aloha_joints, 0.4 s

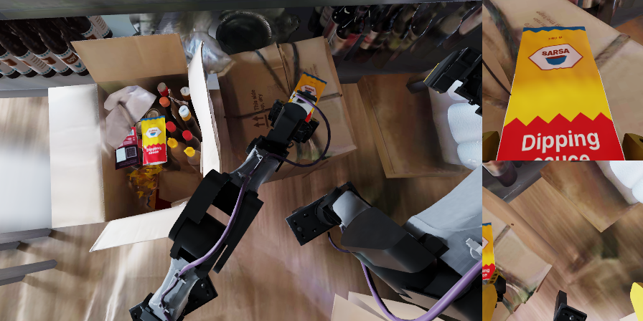R joints -71 70 90 -83 -3 -5, 89 -460 640, 21 -41 -89, -90 -43 -1, 93. L joints -63 138 86 19 -1 -1, 284 -315 351, 40 -74 -54, -88 -48 0, 82. Camera 97 -30 1026, 20 -10 -97, -49 -87 -1
[-1.094, 2.413, 1.497, 0.340, -0.020, -0.017, 0.88, -1.244, 1.223, 1.576, -1.450, -0.058, -0.095, 1.00]

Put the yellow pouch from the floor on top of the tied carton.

[-1.099, 2.441, 1.517, 0.385, -0.014, -0.005, 1.00, -1.244, 1.223, 1.576, -1.450, -0.058, -0.095, 1.00]
